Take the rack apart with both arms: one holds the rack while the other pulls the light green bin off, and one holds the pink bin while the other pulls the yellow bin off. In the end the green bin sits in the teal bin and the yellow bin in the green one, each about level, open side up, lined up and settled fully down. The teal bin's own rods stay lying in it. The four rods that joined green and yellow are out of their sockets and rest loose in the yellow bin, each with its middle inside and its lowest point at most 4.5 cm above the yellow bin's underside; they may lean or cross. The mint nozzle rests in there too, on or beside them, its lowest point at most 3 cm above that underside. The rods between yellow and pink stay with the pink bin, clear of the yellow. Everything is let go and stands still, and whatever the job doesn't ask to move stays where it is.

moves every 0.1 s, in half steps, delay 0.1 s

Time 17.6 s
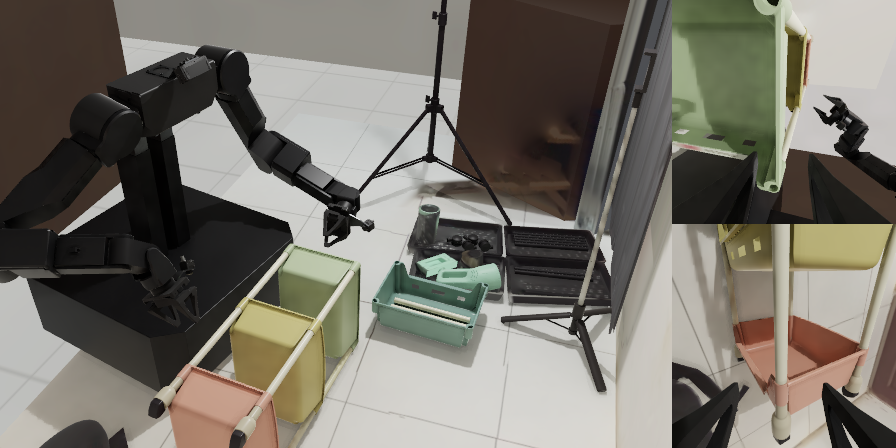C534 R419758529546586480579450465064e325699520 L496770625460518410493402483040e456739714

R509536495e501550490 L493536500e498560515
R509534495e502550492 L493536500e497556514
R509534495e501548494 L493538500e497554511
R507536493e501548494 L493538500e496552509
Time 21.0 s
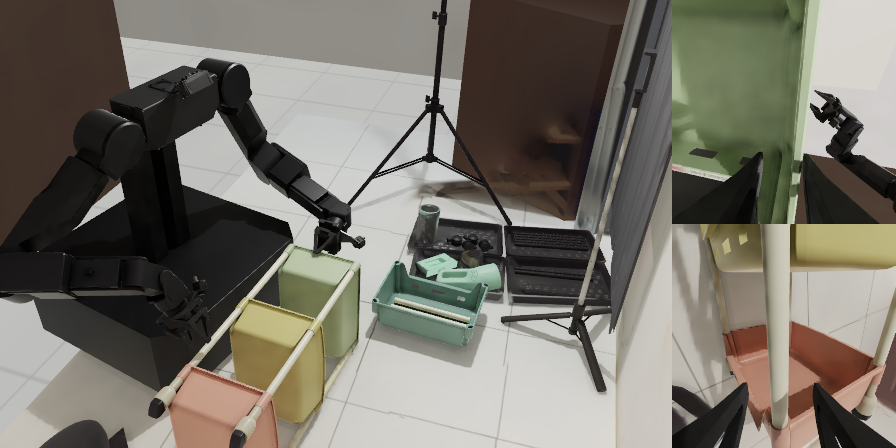C534 R426771526548585480577448464049e330715521 L490776614460516410496401485032e456748712

R504526495499498503488 L498498478501500497493
R502528496500500504494 L494498475
R505524497 L493494474e515500491
R502524496 L495496477e516500492
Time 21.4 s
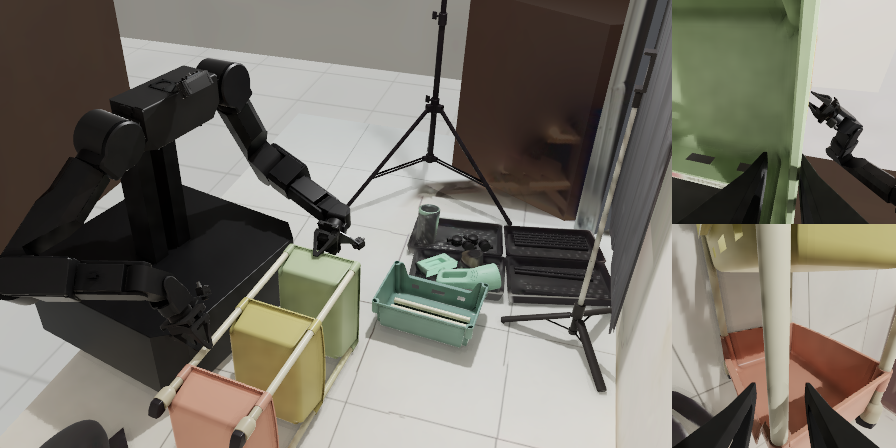C534 R428774525548585480578448465037e332717521 L489776611461517410495401484024e457749712

R502524499 L496498482
R503522498 L502496485
R502520496 L501496483
R499514498 L502496487
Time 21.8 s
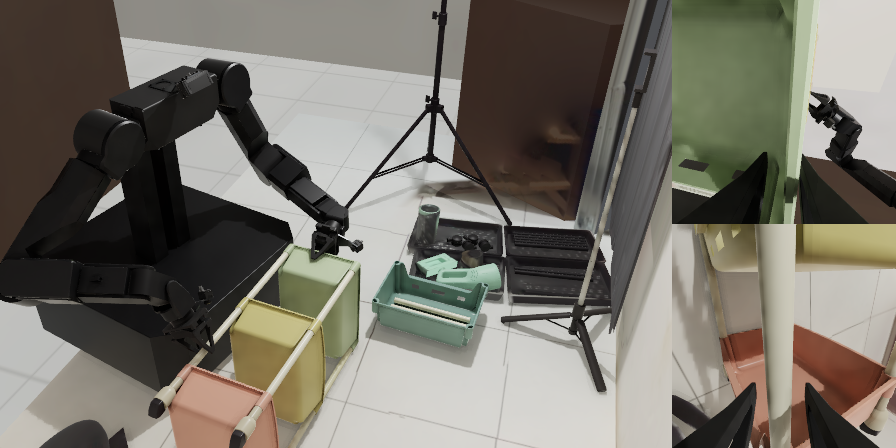C534 R429777524548585480578448465037e333719521 L488776609460517410495401484025e458749711

R497510499 L501496490
R497510499 L502498492
R497508499 L502498492
R496508500499500503462 L502498492499500498476
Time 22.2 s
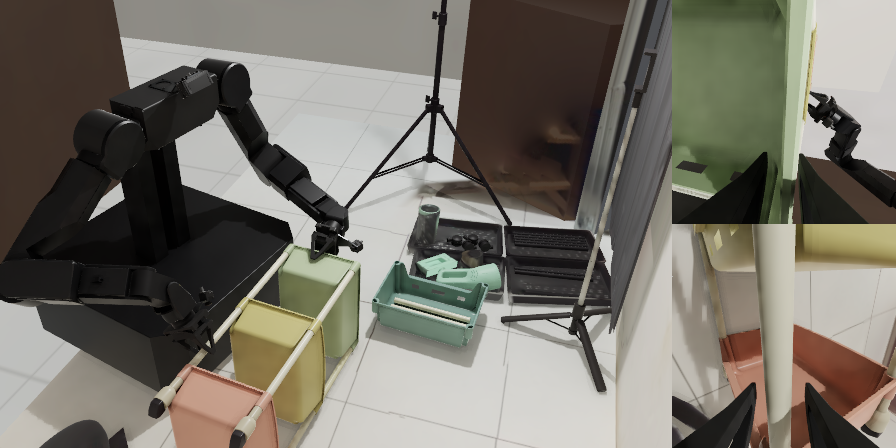C534 R429778524548586480578448465037e333719521 L488776608460517410495401484025e458749710

R497506499500500500462 L502498492499500498476
R498506501500500500477 L501498494499502498490
R496506500500500500486
R497506502501500502486
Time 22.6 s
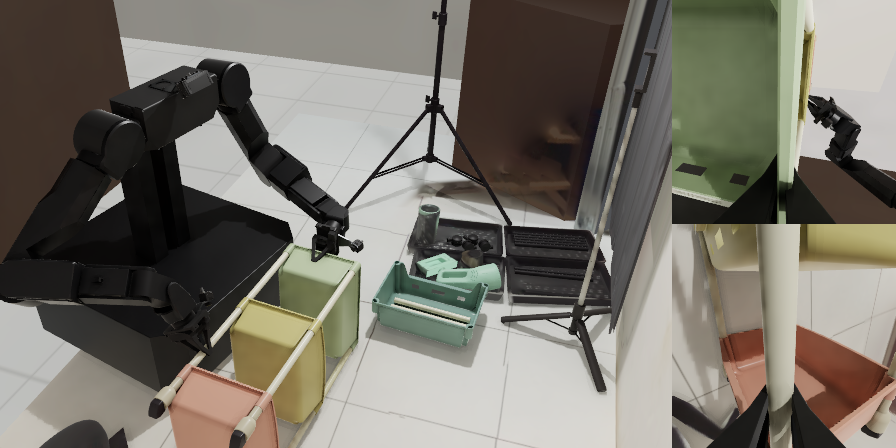C534 R429778524548586480578448465014e334719521 L488775608460517410494401484002e458749710

R497504499501500502486
R498504501
R497506499
R496506500
R497506502
R497504502
R497504499
R498504501
R497506499
R492510498 L504502510
R488514496 L508502521
R489510493 L513504529498500501499
R489510493 L517502534
